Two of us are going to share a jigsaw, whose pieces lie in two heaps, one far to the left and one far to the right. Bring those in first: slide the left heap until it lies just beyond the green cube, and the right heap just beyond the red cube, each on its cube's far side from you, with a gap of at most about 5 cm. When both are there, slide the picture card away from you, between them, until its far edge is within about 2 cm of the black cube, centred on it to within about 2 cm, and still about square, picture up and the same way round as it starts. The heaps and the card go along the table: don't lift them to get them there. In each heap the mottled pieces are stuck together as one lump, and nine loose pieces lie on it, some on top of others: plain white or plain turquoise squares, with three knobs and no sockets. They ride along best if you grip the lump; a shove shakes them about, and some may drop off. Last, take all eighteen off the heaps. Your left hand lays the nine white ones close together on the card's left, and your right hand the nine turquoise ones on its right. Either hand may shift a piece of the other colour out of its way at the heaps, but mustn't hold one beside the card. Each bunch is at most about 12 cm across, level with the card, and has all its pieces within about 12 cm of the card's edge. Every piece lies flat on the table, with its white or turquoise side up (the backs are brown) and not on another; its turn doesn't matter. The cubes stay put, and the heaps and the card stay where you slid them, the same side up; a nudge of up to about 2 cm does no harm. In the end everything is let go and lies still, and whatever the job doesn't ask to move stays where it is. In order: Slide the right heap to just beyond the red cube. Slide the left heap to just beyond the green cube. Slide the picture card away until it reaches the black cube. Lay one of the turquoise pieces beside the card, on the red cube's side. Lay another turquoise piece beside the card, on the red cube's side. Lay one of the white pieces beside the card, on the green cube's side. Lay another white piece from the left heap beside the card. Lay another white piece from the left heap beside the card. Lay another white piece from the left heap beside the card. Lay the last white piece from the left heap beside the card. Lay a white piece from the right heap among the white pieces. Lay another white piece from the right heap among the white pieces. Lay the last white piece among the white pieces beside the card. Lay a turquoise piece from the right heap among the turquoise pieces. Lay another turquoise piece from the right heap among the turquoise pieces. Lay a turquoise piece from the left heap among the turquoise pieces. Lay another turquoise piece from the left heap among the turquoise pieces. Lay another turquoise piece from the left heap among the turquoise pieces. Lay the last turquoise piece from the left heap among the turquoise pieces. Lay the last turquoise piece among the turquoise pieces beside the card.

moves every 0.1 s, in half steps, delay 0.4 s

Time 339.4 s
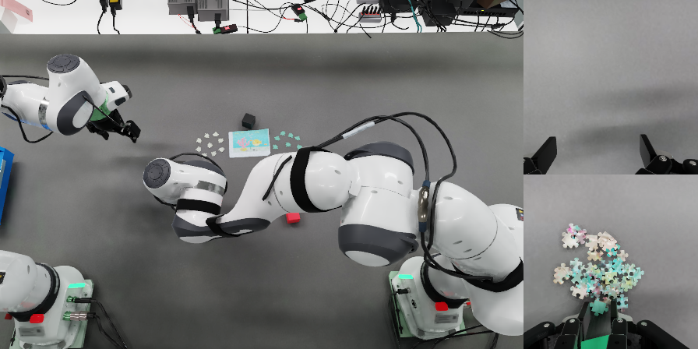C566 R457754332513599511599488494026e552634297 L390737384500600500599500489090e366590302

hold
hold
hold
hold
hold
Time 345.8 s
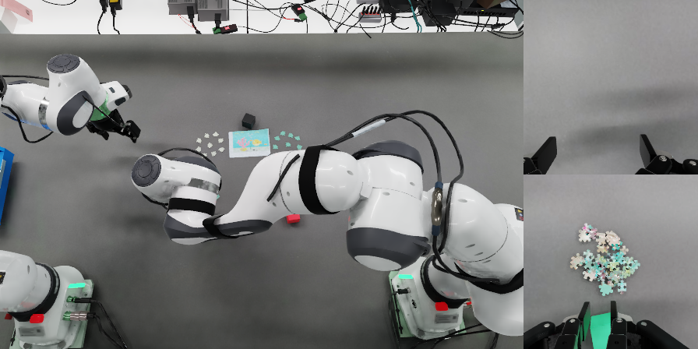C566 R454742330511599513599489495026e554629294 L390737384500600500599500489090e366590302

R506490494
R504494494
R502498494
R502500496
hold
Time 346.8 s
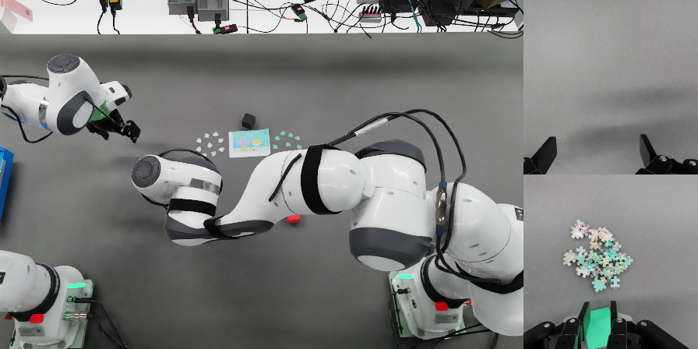C566 R456741329513598512599487494026e554627294 L390737384500600500599500489090e366590302

hold
R498512506498488500500
R498524514496478498500
R496524514496476500500
R493530520498472498500
R491534520498470498500
R487534520500470500500
R485534520502474500500
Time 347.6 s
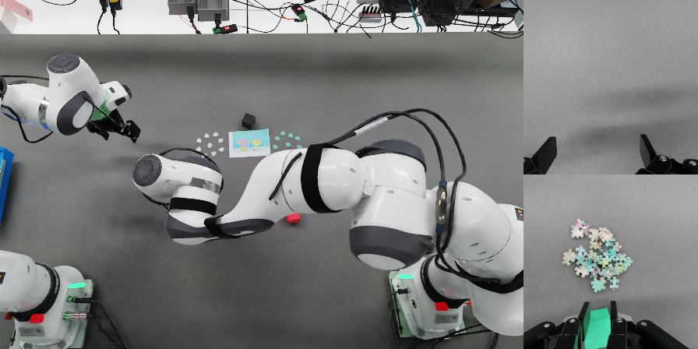C566 R457742329514598511599486499026e555628295 L390737384500600500599500489090e366590302

R485534522502478500500
R485532522502480500500
R483532524504480500500
R483530524504482502500
R481524522504486502500
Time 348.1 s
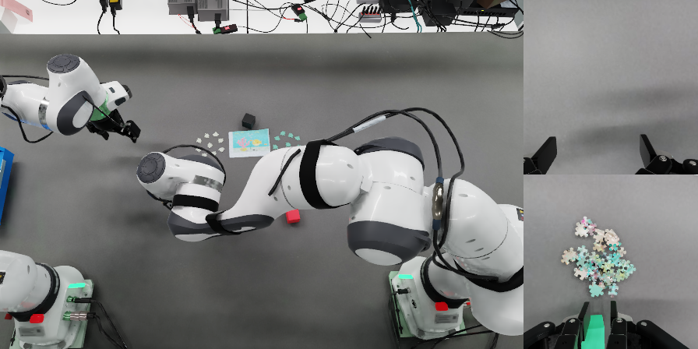C566 R458746330514599510598485513026e554629297 L390737384500600500599500489090e366590302

R482520518504488502500
R482516518504490502500
R482514518506492502500
R482514518506492502500
R482514518506492502500
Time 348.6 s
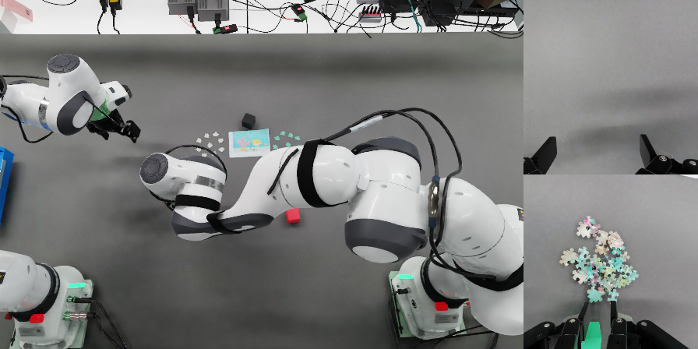C566 R458748331514599510597485518026e554630297 L390737384500600500599500489090e366590302

R484512514504494502500
R486510510
R488506506
R492500504
R496498502
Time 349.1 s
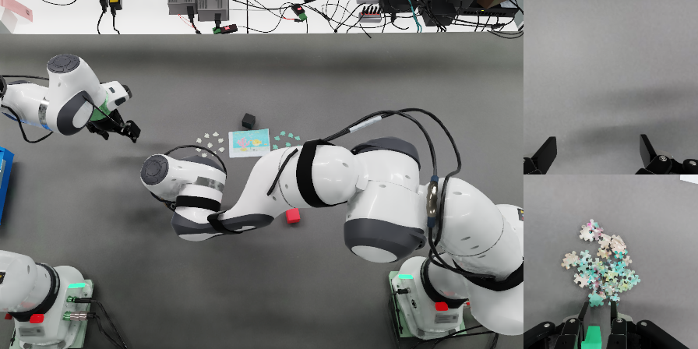C566 R457749333513598512597485521026e554631298 L390737384500600500599500489090e366590302

R500496500
R504496498
R506498498
R506498498
R506498498
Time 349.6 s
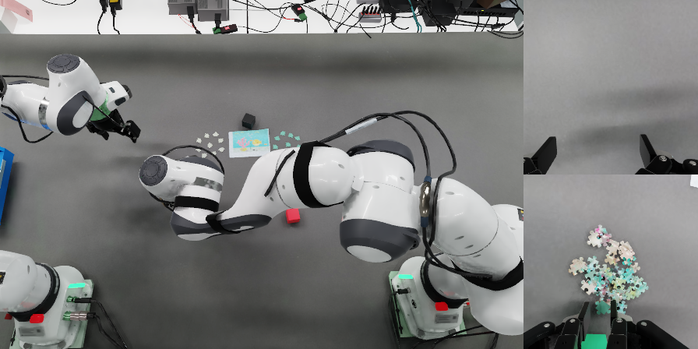C566 R455750334512599513597486522026e553633298 L390737384500600500599500489090e366590302

R506498498
R506498498
R506498498
R506498498500500498505
R506498498500500498505
R504498498
R502498498
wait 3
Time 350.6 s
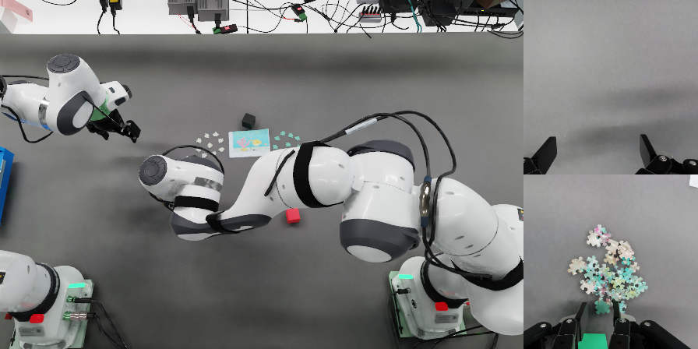C566 R455750333512598512596485522031e553633298 L390737384500600500599500489090e366590302

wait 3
R502502500500500504493
R502510500498500506493
R504510500498500506494
R504514500498500506500
R504514498
R502512498
R502510498
R500510498
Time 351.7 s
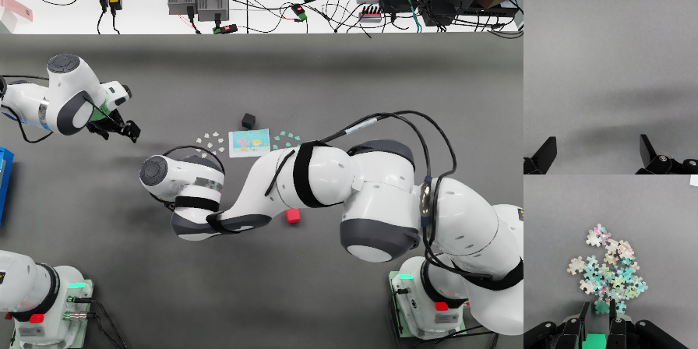C566 R456751333512599512597485522024e553633298 L390737384500600500599500489090e366590302

R500510498
R500508500
R500508500
R500506500
R500506500
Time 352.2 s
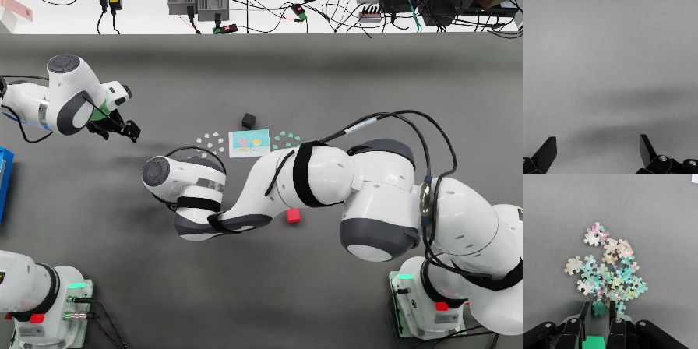C566 R456752333512599512597486522024e553633298 L390737384500600500599500489090e366590302

R500506500
R502502498
hold
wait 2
R500502498
R498502500500500500492
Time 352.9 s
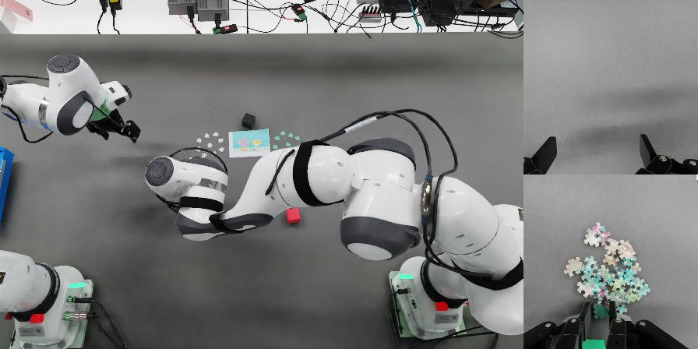C566 R456753334510599512597488522024e553633299 L390737384500600500599500489090e366590302

R498502500500500500492
R498502500500500500492
hold
hold
hold
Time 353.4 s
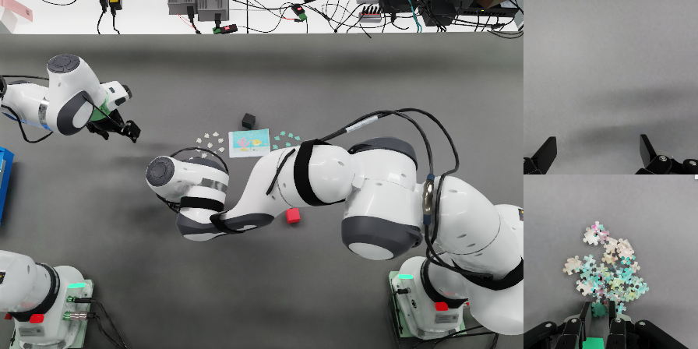C566 R456753333510599512597488522020e553632299 L390737384500600500599500489090e366590302

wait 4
R498494500
R496486500
R496456500
R494426498
R498420482
R509426464
R513452464
R517476472
R518492482
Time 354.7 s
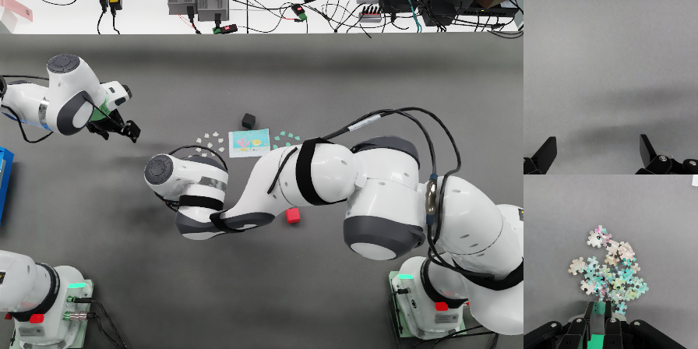C566 R455747334508599512597489522015e554630298 L390737384500600500599500489090e366590302

R518498490498504496500
R516498494498504496500
R514494494
R512492496
R508492498
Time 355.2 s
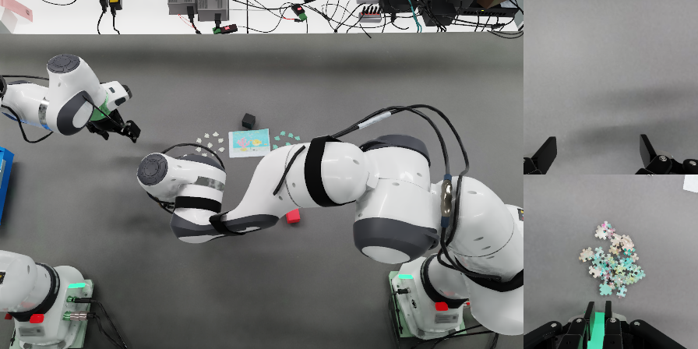C566 R454742330508599512596489524015e556626297 L390737384500600500599500489090e366590302

R506494498
hold
hold
hold
hold
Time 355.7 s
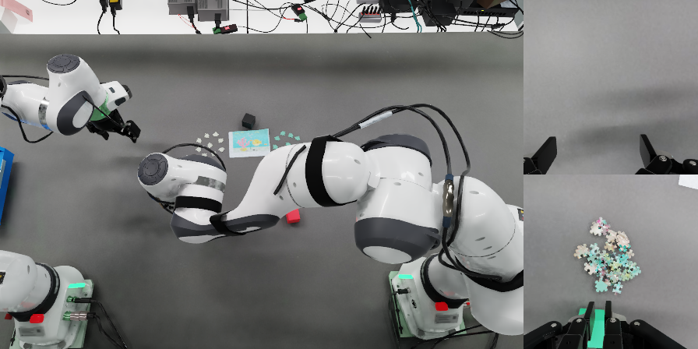C566 R456741329510599511597488523015e556625297 L390737384500600500599500489090e366590302

hold
R496502502
R496500502
R496500502
R496500502
R496500502
R496512506500516504500
R494522510500532506500
R492530512500542506512
R490536512500548508512
R486540510498548508511
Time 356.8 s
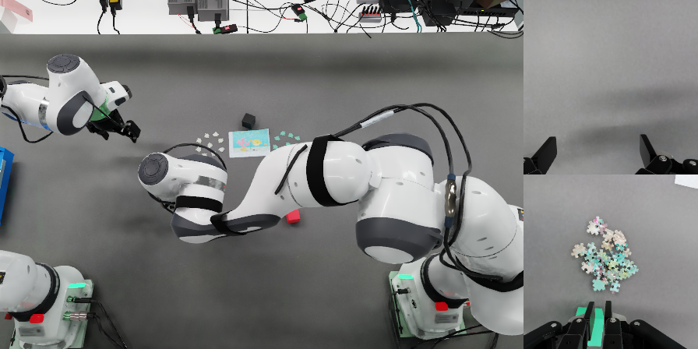C566 R457741329510599511597488521015e557625297 L390737384500600500599500489090e366590302

R482538510500546508500
R482530508500534506500
R480528507500526506500
R478526505500520504500
R476528507500520504500
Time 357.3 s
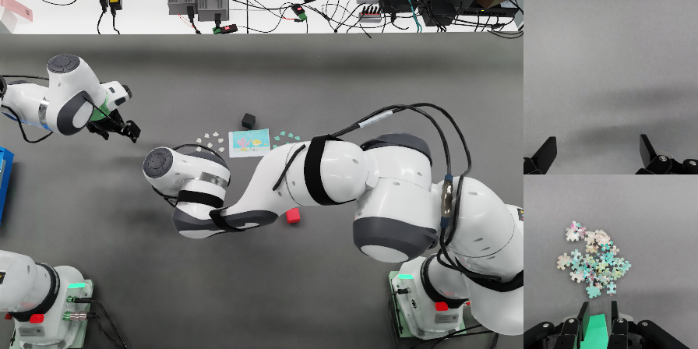C566 R458745331510599507599490491027e556626297 L390737384500600500599500489090e366590302

R476530509502518504500
R476528509502514504500
R476522507502508504500
R476518505
R476512505
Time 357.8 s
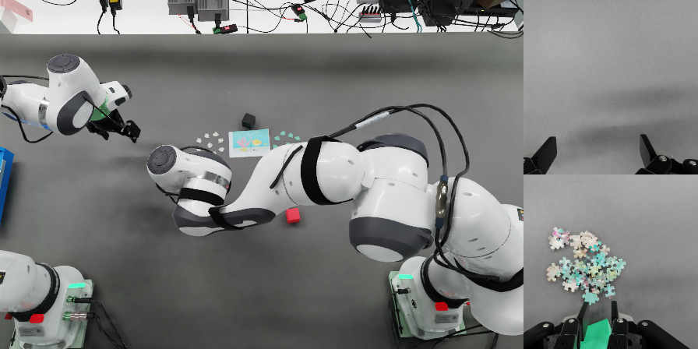C566 R458747331510599505597491476027e555628298 L390737384500600500599500489090e366590302

R476512503
R478512503
R480512503
R486510504
R492506504
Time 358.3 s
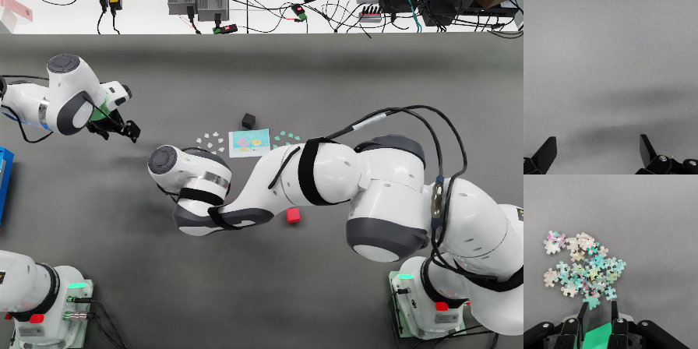C566 R458749332510599504596492472027e555629298 L390737384500600500599500489090e366590302

R498502502
hold
R502496500
R504496498
R504496498
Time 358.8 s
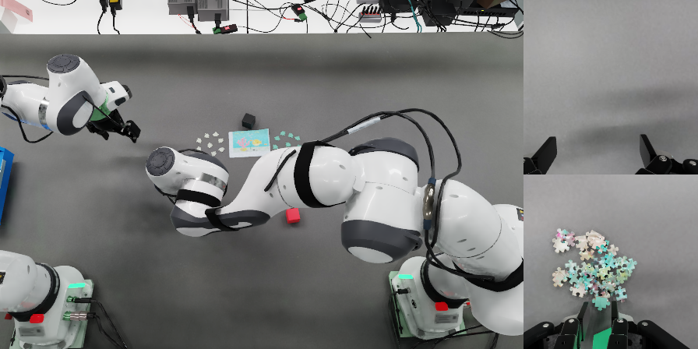C566 R455751332509599505596493472027e553632298 L390737384500600500599500489090e366590302

R504496498
R504496498
R504496498
R504496498
R504496498
R504502498
R506508498
R506512498
R506514498
R506516498
R506518498
R504518498
R504518498
R502516500
R502516500
R502514500
R502514500
R502512500
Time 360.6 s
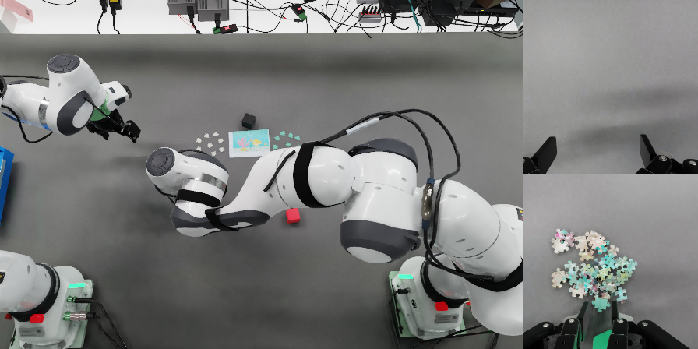C566 R455752332509599505596493472027e553632298 L390737384500600500599500489090e366590302

R502508500
hold
hold
hold
R500498500
R500500500
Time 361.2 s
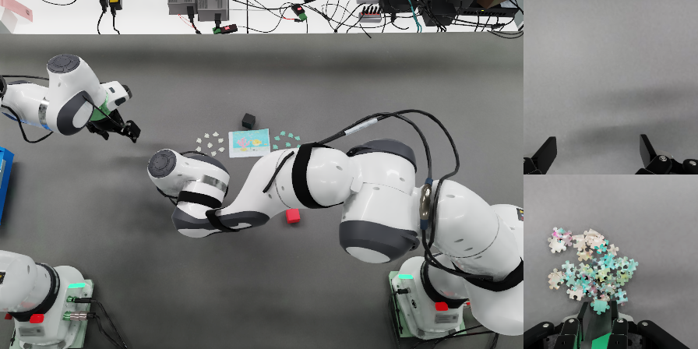C566 R456754332509599505596493472027e553633298 L390737384500600500599500489090e366590302

R500500500500500502490
R500500500500500502490
R502500500500500500491
hold
hold
hold
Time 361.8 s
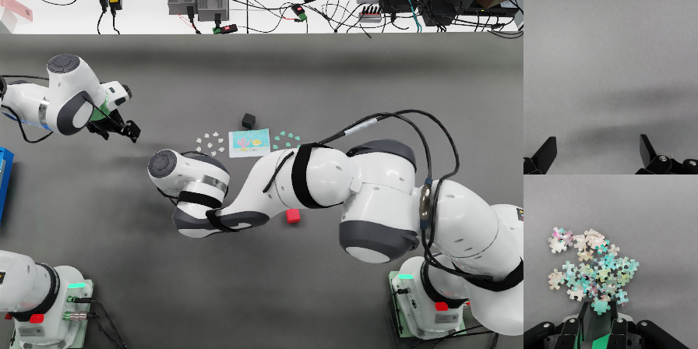C566 R455754332508600505596494472023e553633298 L390737384500600500599500489090e366590302

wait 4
R504494500
R502488500
R502488500
R502488500
R502488498
R502490498
R504490498
R502494498
R502498498
hold
hold
hold
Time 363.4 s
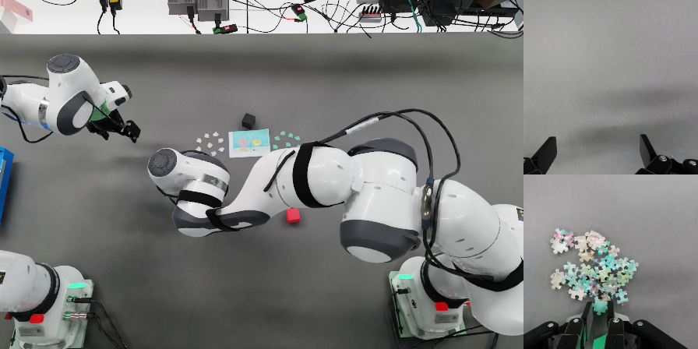C566 R455752333508600505596494472020e553632298 L390737384500600500599500489090e366590302

hold
R496486498
R496470500
R496454500
R496442498
R492444482
R489450466
R491470468
R495488476
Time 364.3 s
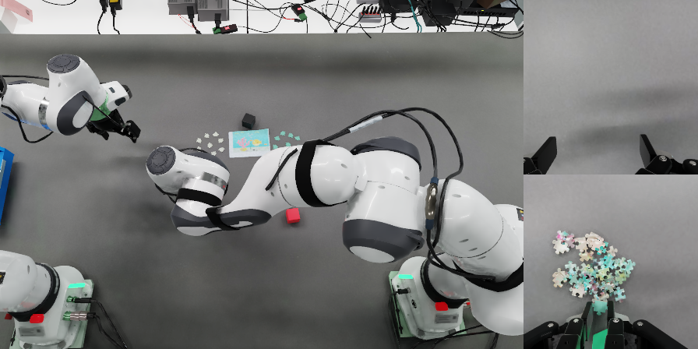C566 R456749333508600505596493472020e554630297 L390737384500600500599500489090e366590302

R498500488
R500504496
hold
hold
hold
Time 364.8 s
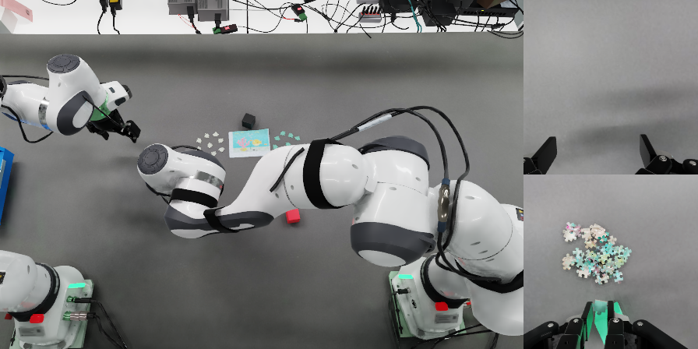C566 R454741328508600505596493473020e555627296 L390737384500600500599500489090e366590302

R522502519
R547504535
R553504539
R565500550500500504500
R573498554
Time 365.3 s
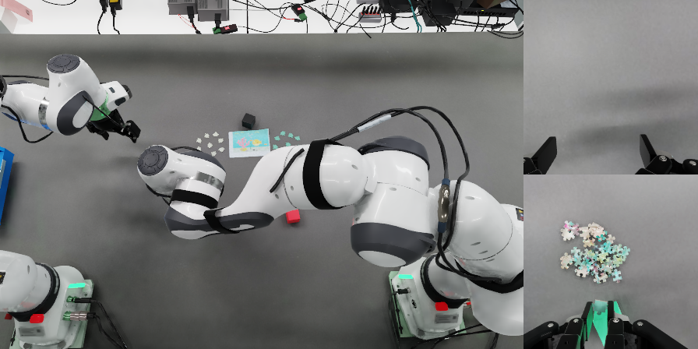C566 R454741328509599505596493472020e556626296 L390737384500600500599500489090e366590302

R579496554500498506500
R583498556498498506500
R585498554498498508500
R583498552498498508500
R583498552498498508500
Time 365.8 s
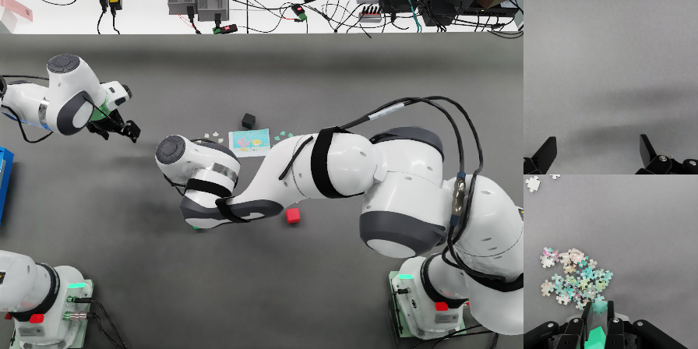C566 R464743336509599505595493469020e560622299 L390737384500600500599500489090e366590302

R583498550498498508500
R579498550498498508500
R579498550498498508500
R579498552498498508500
R577498552498498508500
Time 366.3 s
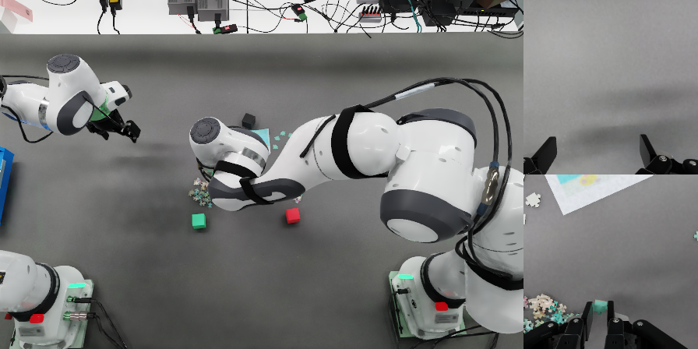C566 R480744347507600503594494467020e567614302 L390737384500600500599500489090e366590302

R577498554498498508500
R575498554498498510500
R573498554498498510500
R575498554500498508500
R575500554500496508500
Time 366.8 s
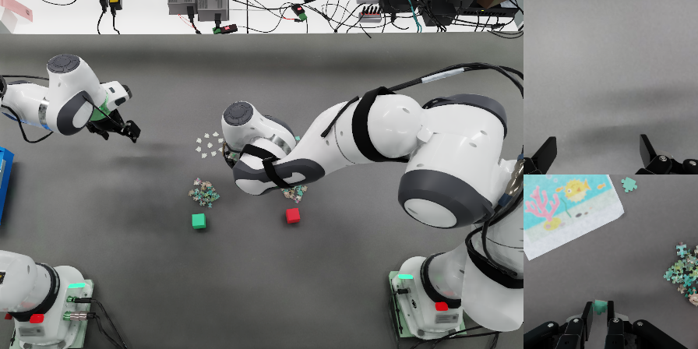C566 R497745358505600501593496464020e575609306 L390737384500600500599500489090e366590302

R573500554500496506500
R571500554500496506500
R571502556502496506500
R569502556502494506500
R569508556502494506500
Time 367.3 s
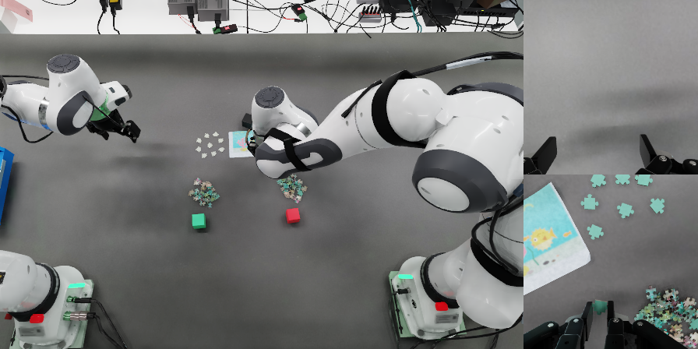C566 R512747369503600499593497463020e581606310 L390737384500600500599500489090e366590302

R567514554502494504500
R543514539504496504500
R517514524504496504500
R498514512504494504500
R488514506502494504500
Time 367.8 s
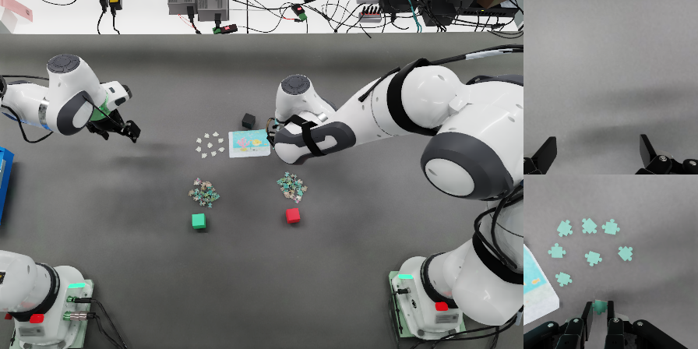C566 R526749378502600498593497463020e586605314 L390737384500600500599500489090e366590302

R486516508502494504500
R486518508502494504500
R484518510502494504500
R484516510502494504500
R484516510504494504500
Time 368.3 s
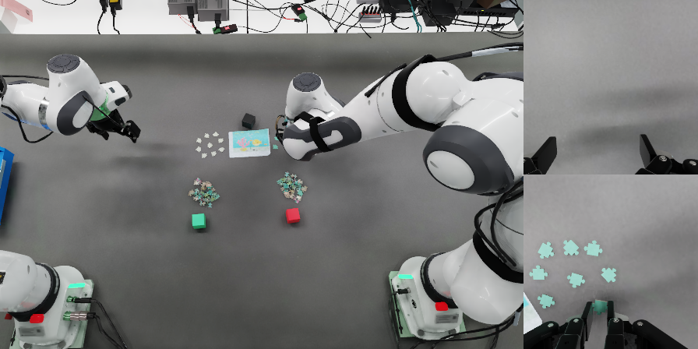C566 R532751381502600499592497462020e587605315 L390737384500600500599500489090e366590302

R484514510504494504500
R484512510504494504500
R484512510502494504500
R486512510502494504500
R488510510502494504500
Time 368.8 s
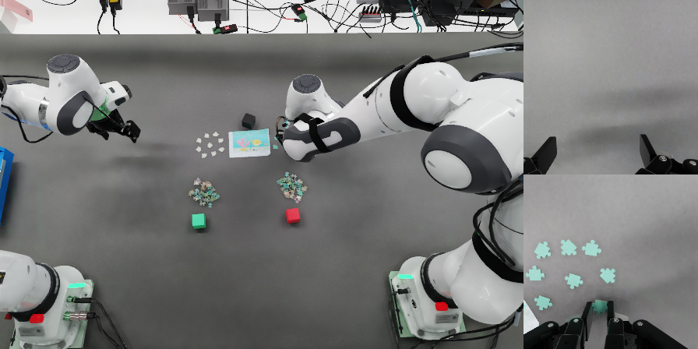C566 R532752380502600499592498462020e587606316 L390737384500600500599500489090e366590302

R490508508502496502508
R492504506500498502508
R494500506500500500508
R494498506
R496498506
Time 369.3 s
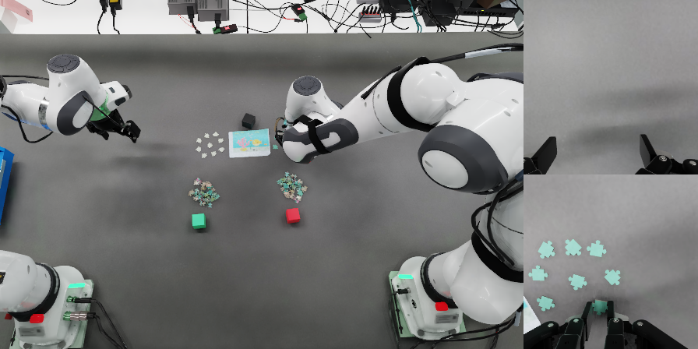C566 R531753381501600500593499464020e586606316 L390737384500600500599500489090e366590302

hold
hold
hold
hold
hold
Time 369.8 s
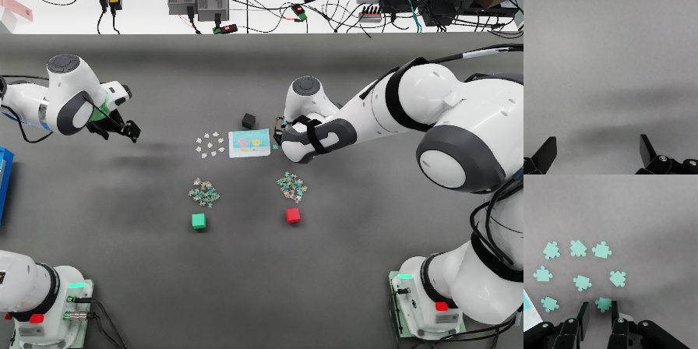C566 R529754382500600501594500465028e586607317 L390737384500600500599500489090e366590302

R506478482502500498500
R509458464506502498500
R514450438518504494495
R524446415530506491495
R528452419530504493495
R533462407534504493500
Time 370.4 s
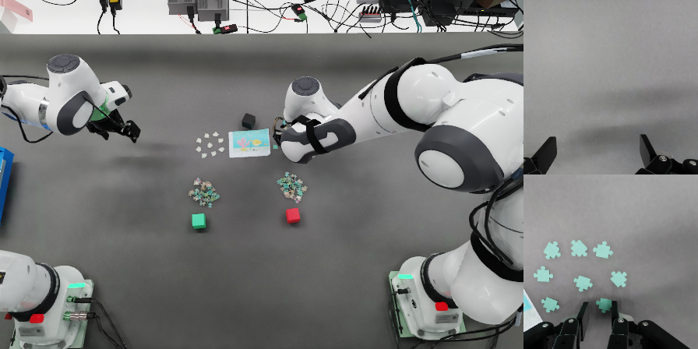C566 R529754381500600501594500465028e585606315 L390737384500600500599500489090e366590302

R537468407536504495500
R541476405542506493500
R537482397542506495500
R528486415528504501500
R524492421520502503500
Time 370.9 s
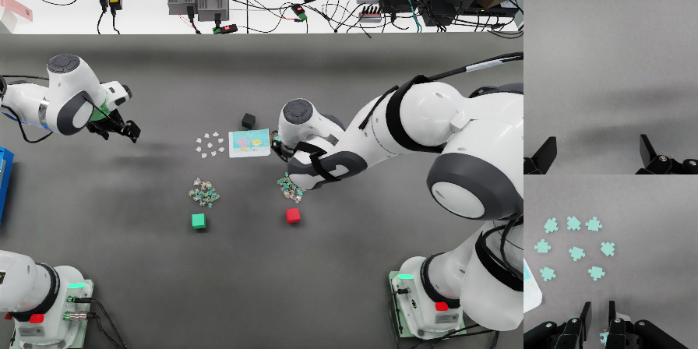C566 R530748370508598519592500462023e584601302 L390737384500600500599500489090e366590302

R524496433516500502500
R528496441516500502500
R528498441512500502500
R525498447510500502500
R527500455
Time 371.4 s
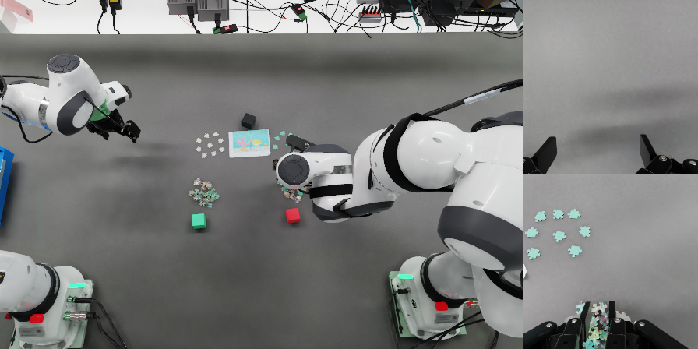C566 R533747358514590540591504460023e581597288 L390737384500600500599500489090e366590302

R527502463
R527506467
R527508469500500500500
R527510467
R525510467
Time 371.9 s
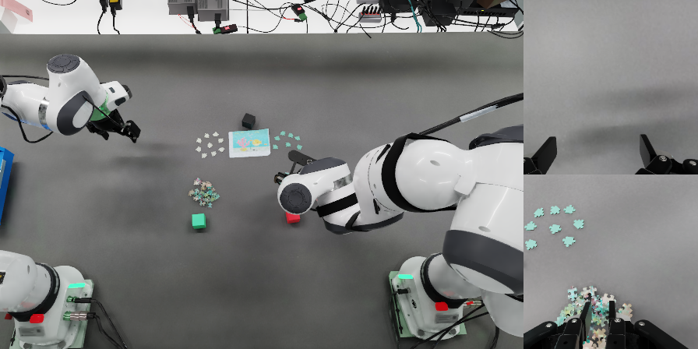C566 R533748352514587547591507460023e581597283 L390737384500600500599500489090e366590302

R523508471
R523506477
R520504483
R520504485
R520504485
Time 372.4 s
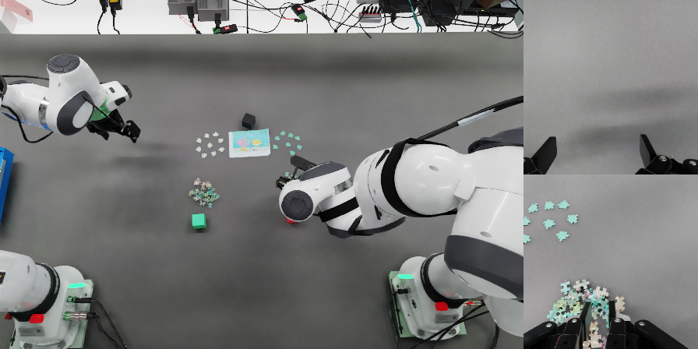C566 R535749349514587547591508459023e580597282 L390737384500600500599500489090e366590302

R520504485
R518502484
R510500486
R502496490
R498494492
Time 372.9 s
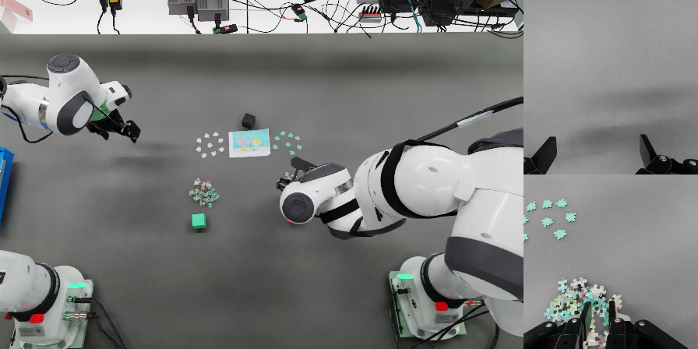C566 R536750348514587548591507459023e580597282 L390737384500600500599500489090e366590302

R496494496
R498494498
R498496498
hold
hold
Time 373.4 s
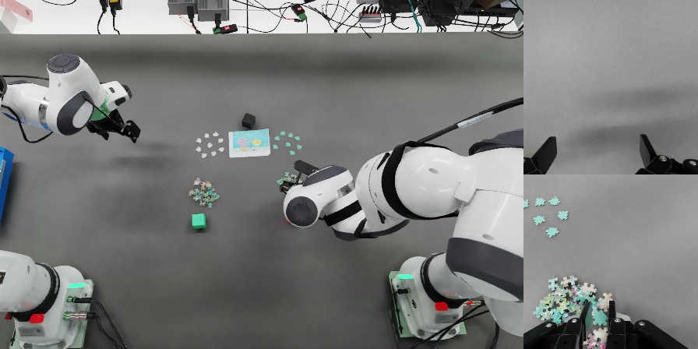C566 R538750346514587548591507460023e581597281 L390737384500600500599500489090e366590302

hold
hold
hold
hold
hold
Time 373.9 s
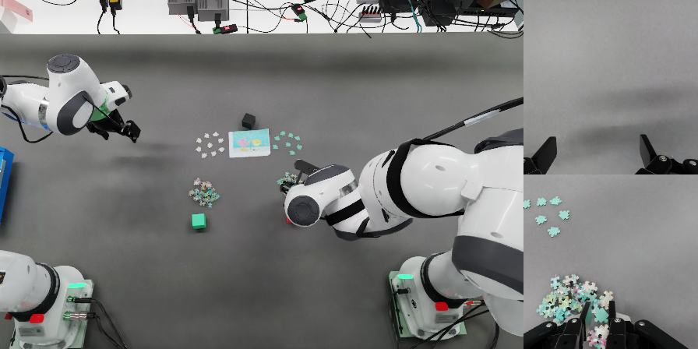C566 R537749346513587547591508460023e582596282 L390737384500600500599500489090e366590302

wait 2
R500510502
R500516502
R500518502500498502500
R498522504
R500524506
R500524508
R500524510
R498522510
R498520512
R496516512
R494516512
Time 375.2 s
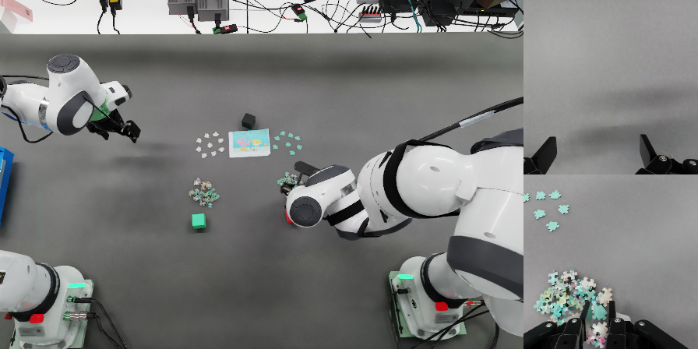C566 R537751345512588546592508461023e581597282 L390737384500600500599500489090e366590302

R494512514
R492512514
R492510514
R492510514
R492510514
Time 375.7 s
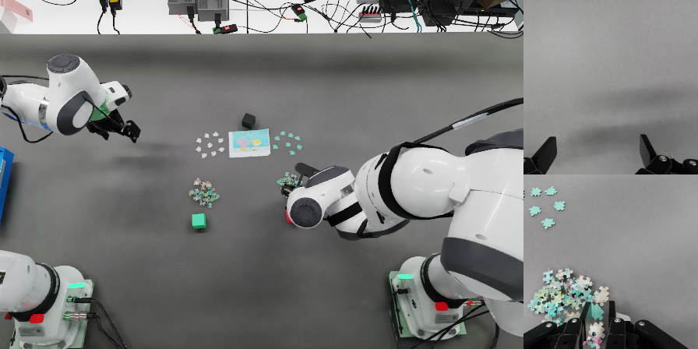C566 R538753345512588546592508461023e579598282 L390737384500600500599500489090e366590302

R492508512
R494504508
R496502504
hold
hold
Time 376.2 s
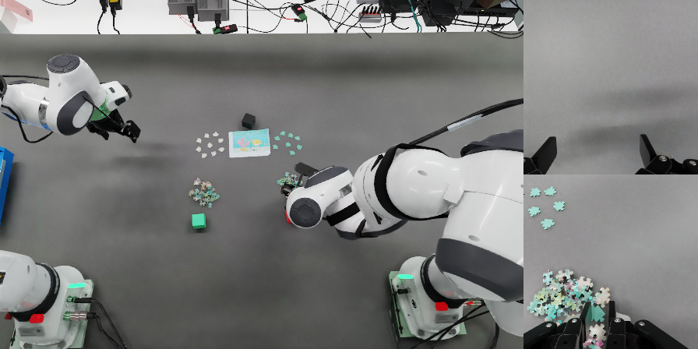C566 R537754346512588547591509460023e578599281 L390737384500600500599500489090e366590302

R502500498
R502500498
R502500498
R502500498
R502500498
hold
R502500498
R502500498
R502502498
R502502498500502500492
R502502498500502500492
R502502498500500500494
R502500498
hold
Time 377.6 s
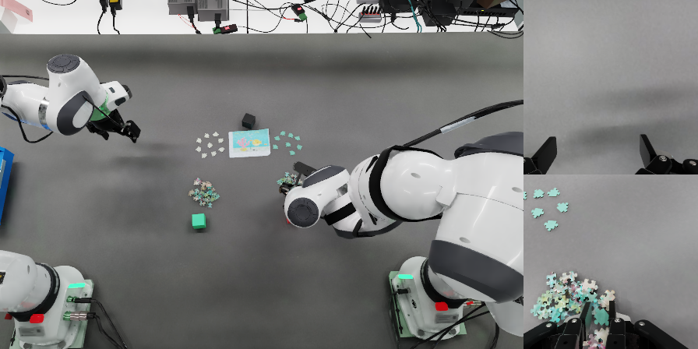C566 R537754347512587547591509460022e577600281 L390737384500600500599500489090e366590302

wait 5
R504496498
R504490496
R504490496
R504490496
R504490496
R504490496
R504490496
R504490496
R502490498
R500490498
R498490500
R498492502
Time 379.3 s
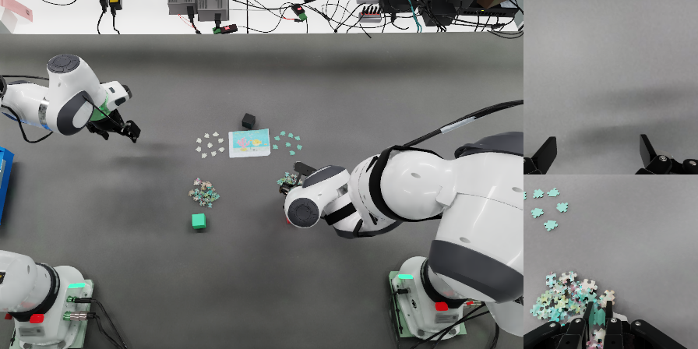C566 R537754347512587547591509460017e577599281 L390737384500600500599500489090e366590302

R498496502
hold
hold
hold
hold
